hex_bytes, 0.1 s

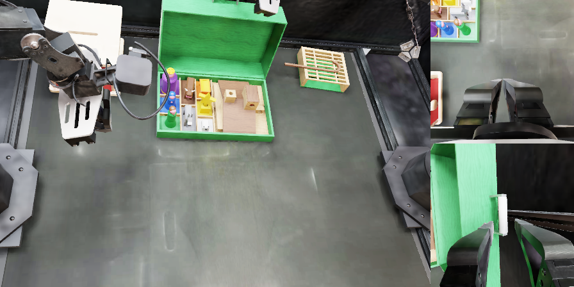R 136 476 629, -44 79 42, -7 -50 86, 25. L -77 547 322, 38 93 4, 9 0 -100, 0. Camera 700, 17 86 48, 98 -19 0

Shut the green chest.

7FD7FD80F8008008008C2800800800800800800FFF
